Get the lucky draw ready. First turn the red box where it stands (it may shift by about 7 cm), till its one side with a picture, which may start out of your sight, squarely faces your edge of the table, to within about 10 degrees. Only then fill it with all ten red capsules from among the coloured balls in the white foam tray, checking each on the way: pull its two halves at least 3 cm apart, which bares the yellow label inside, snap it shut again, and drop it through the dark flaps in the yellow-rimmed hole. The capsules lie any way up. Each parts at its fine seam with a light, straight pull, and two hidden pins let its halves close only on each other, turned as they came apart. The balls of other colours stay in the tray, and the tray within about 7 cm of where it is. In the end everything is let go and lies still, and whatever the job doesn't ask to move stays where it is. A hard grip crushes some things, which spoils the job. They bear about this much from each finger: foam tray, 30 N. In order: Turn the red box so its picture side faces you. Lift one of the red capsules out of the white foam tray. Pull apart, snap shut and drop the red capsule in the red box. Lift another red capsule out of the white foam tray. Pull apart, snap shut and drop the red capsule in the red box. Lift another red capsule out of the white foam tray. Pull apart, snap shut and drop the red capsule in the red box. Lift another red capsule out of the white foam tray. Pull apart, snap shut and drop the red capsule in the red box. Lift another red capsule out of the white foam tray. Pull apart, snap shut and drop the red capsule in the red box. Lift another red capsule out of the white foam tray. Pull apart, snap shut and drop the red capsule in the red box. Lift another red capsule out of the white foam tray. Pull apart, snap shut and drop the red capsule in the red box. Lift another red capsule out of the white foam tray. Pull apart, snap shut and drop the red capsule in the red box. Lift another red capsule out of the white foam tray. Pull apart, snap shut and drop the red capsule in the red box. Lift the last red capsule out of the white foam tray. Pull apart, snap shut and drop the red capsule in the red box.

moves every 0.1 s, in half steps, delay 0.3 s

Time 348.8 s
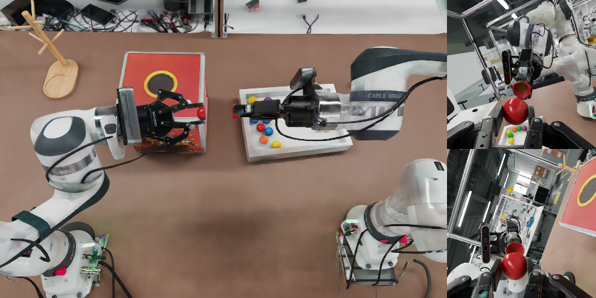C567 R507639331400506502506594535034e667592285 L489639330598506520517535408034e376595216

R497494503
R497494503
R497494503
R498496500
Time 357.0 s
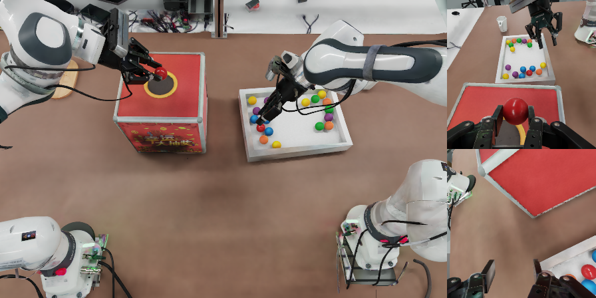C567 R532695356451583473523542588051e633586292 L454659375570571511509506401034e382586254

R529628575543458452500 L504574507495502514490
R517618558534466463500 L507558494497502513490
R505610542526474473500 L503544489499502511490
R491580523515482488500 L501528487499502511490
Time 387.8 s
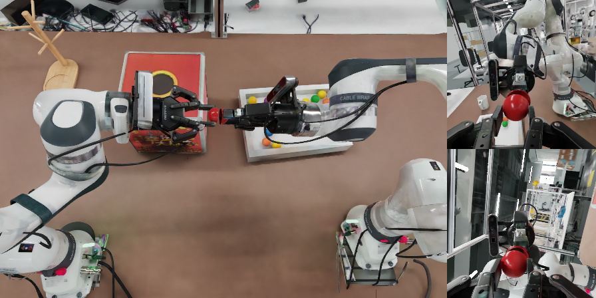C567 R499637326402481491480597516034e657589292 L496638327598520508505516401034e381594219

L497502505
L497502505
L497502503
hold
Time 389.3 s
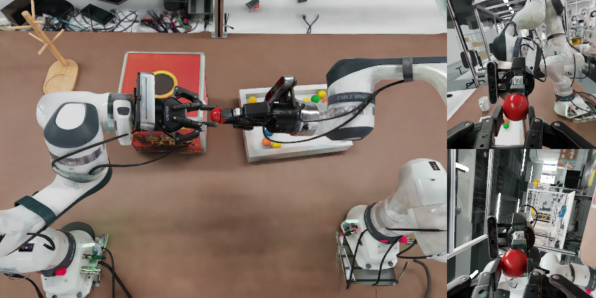C567 R498637326402481490479597515034e656589292 L497639327598519509506517402034e382595219

R483490490 L515500494
R483490490 L515500494
R483490490 L515500494
R483490490 L515500494
R483490490 L515500494
R483490490 L515500494
R483490490 L515500494
R483490490 L515500494
R483490490 L515500494
R483488490500498502517 L515500494
R483488490500498502517 L515500494
R483490490500498502517 L515500494
R485492489500498502512 L513498495
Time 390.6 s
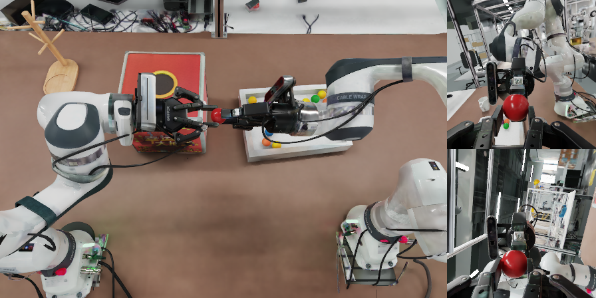C567 R498637326402480490479597515034e655588293 L497639327598519509506517402034e382595218

R491502498 L507496502
R501506504 L500496508
R506504507 L498498509
R508500506 L498500507
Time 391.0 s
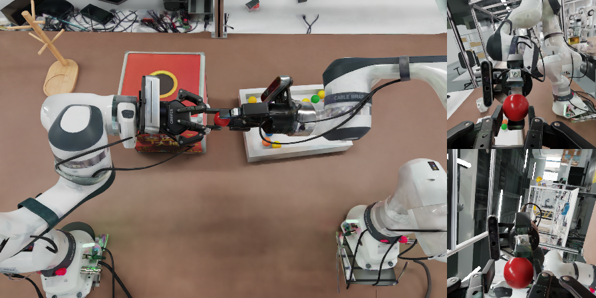C567 R496635324403479488478596516051e654588293 L499639325598519508504518402034e382595218

R508498506 L497500505
R507500504
R509500504
R521502503 L489496499
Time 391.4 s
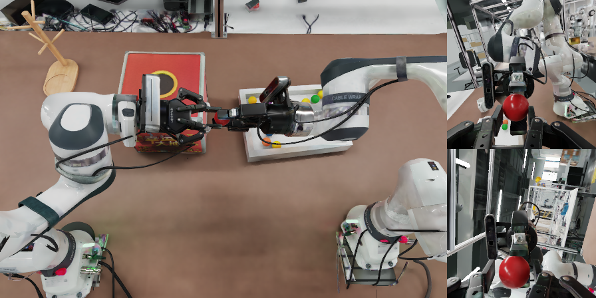C567 R495636325403480488478596516051e653588293 L499639326598519508505517402034e383595219

R533506502 L483494496
R568510501 L462498504499500502490
R601510499 L443502510498500507490
R638504498 L420518535492500518490
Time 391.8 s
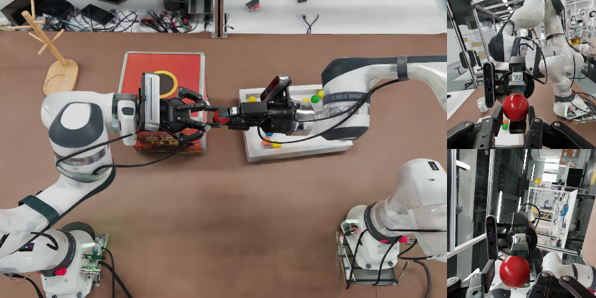C567 R496636326403480490478596516051e653588293 L499638327598519509506517402034e383594220

R664496495 L407528557488500528490
R653488492497496505500 L399538581486500534490
R630482485495496505500 L400542600483498537490
R587482478495496505500 L404546611481498538490
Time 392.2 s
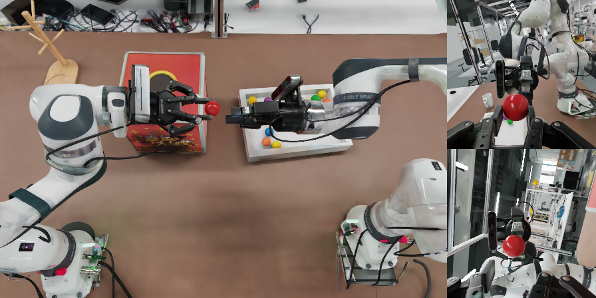C567 R505640329402482490481597517051e661590290 L492639333597523511507516402034e382593221

R549488475497494503500 L410550616480500536490
R525496475497494503500 L414556615480500534490
R513502478498494500500 L416562614481502532490
R510504483498494499500 L417566612481502530490
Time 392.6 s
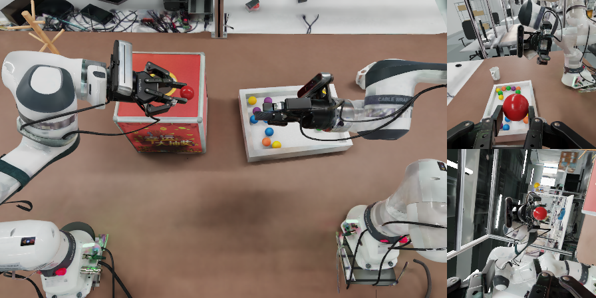C567 R522638331402480492479596517051e678598284 L475645349590541513509513401034e384591228

R511502485498494499500 L419570611482502527490
R509498487 L425572604482500527490
R508494490 L432572600484500527490
R506494490 L455576573487500522490
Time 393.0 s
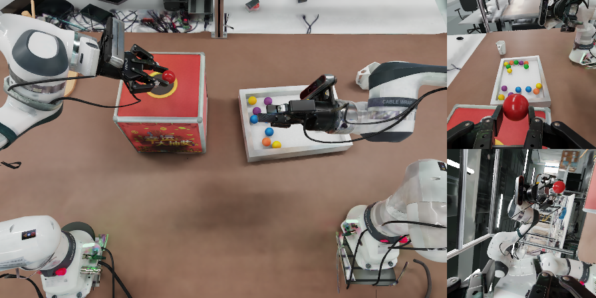C567 R523639329402480491479596517051e680599284 L460654368582556512509507401034e385587246

R504496493 L474576552490500517490
R501498496 L491578523493500514490
L502576501493500512490
Re503504514 L506560490495502512490
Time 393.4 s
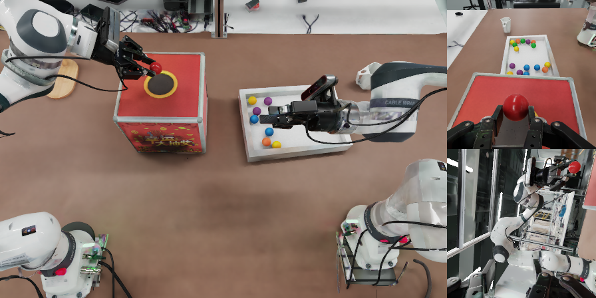C567 R524638328403480490479596516051e682601284 L449664382575565509510503401034e380585263

R496502501e502502514 L504548484497502511490
L501532481498502509490
R497496503 L499520480498504509490
R499496504 L499514480500504508490
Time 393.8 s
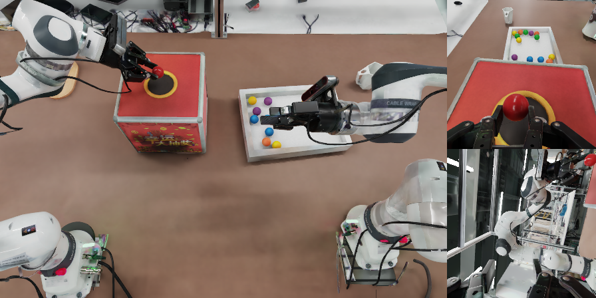C567 R525638328403480489478596515051e684602285 L448675387573567508511500401034e378587273

R500496506 L499510482500504508490
R500498506 L499510482500504508490
R500498506 L499510480500504508490
R499500504 L499508482500502506490
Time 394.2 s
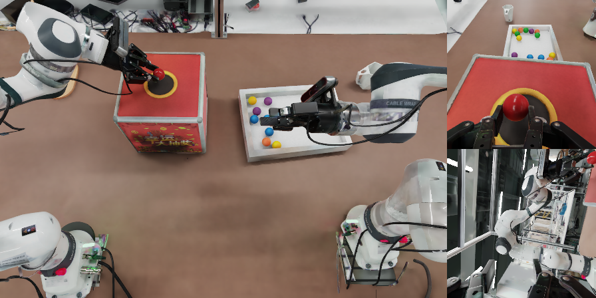C567 R525638327403480489478597514051e684602286 L448677387573568508512499401034e377587274

L498506486
L496500491
L494498493
L493494496
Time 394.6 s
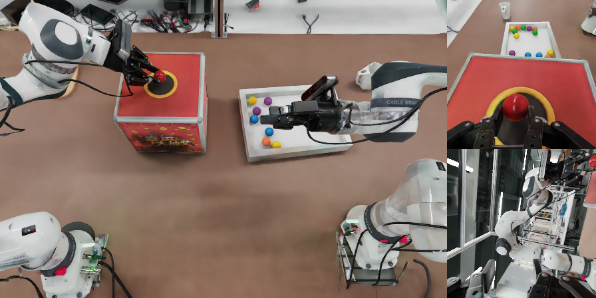C567 R525638328403480489478597515051e684602286 L449678386572569507510500400034e378587274

L495494495
L497496497
L499498496
hold
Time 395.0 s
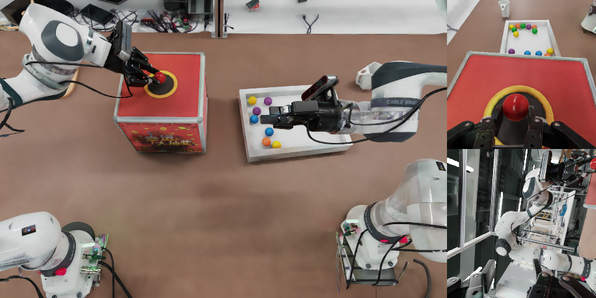C567 R525638328403480490478596515051e684602286 L448679385571570507510500401034e378587273

hold
hold
hold
hold
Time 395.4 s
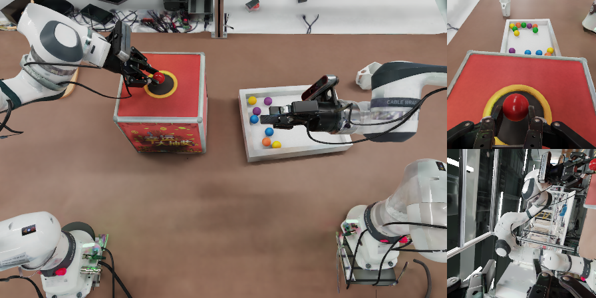C567 R525638328403480489478596515051e684602286 L448678384570571508511500401034e378586272

L502498501500502500518
L502498501500502500518
L502498501500502500518
L502498501500502500511
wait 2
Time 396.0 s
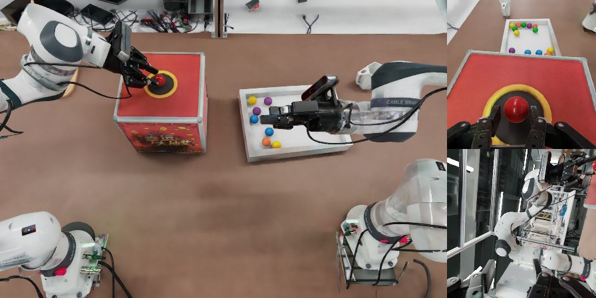C567 R525638328403480489478596515051e684602286 L448678384570571508511500401046e378586272

hold
hold
hold
hold
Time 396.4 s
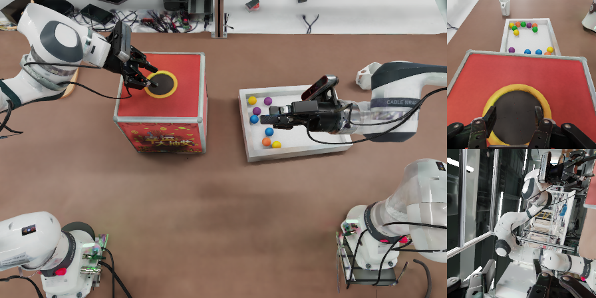C567 R525638328403480489478596515051e684602286 L448678384570571507510500401052e378586272

hold
hold
hold
L500492502
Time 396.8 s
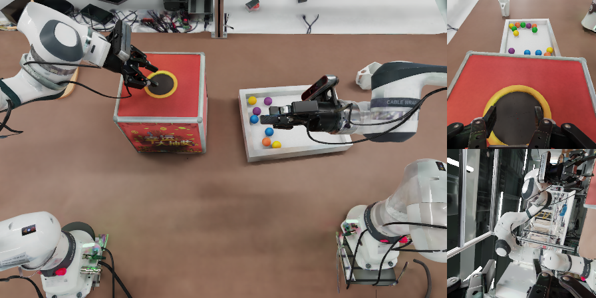C567 R525638328403480489478596515051e684602286 L448678384570571507510500400052e378586272

L500482502
L500458502
L499438502
L496422501
L493412498
L492424494
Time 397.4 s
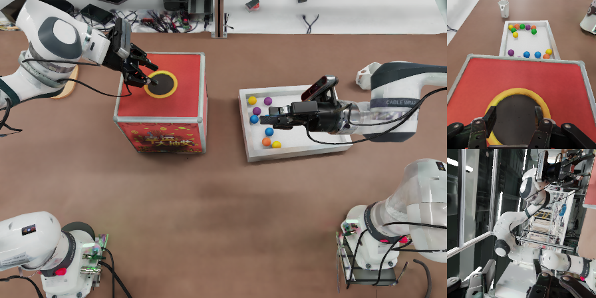C567 R524638328403480489479596515051e684602286 L449675385571570506509499400052e378586271

L489440490
L489464490
L489482490
L490492492
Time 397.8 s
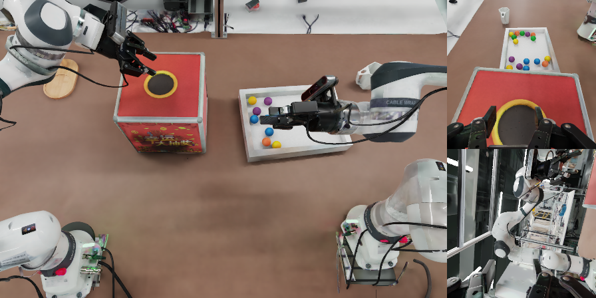C567 R524638328403480489479596515051e684602286 L449664386571570506509499400052e379586269

L490494494
L490494494
L490494494
L492494494
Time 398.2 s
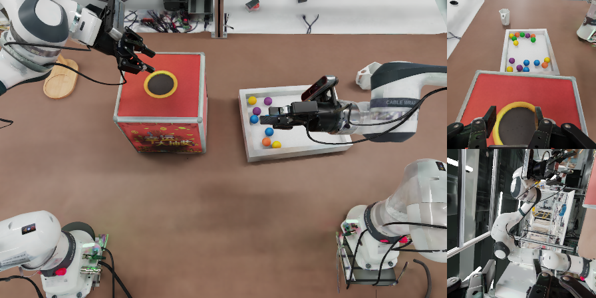C567 R524638328403480489479596515051e684602286 L449661385571570506509499400052e379586268

L496496493
L498500492
L500504494
L501506496
L501504498
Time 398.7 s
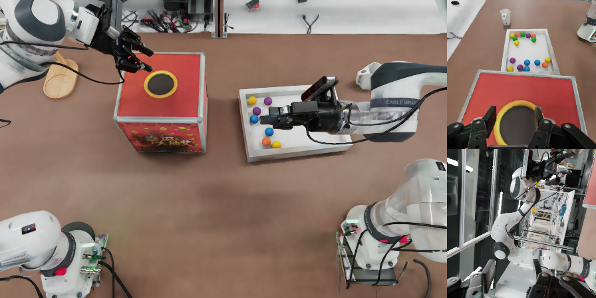C567 R524638328403480489479596515051e684602286 L448660385571570507510500400052e380586267

hold
L504500501
L505500503
L505500503
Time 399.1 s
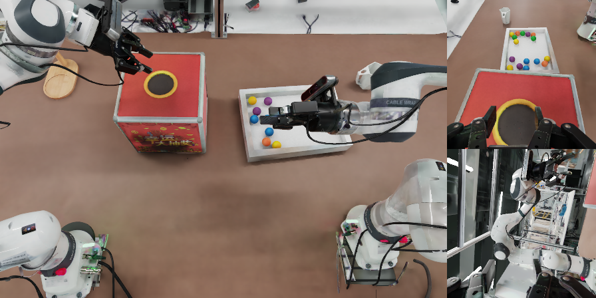C567 R524638328403480489478596515051e684602286 L447661384570571507510500400052e380586266

L503500503
L501500504
L501500504
L501500504
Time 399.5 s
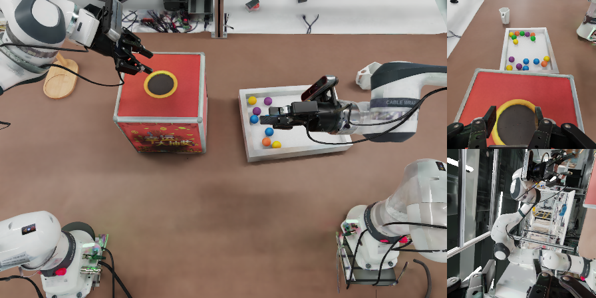C567 R524638328403480489478596515051e684602286 L448661384570571507510500400052e380586266

L501500504
L501500504
L503500503
hold
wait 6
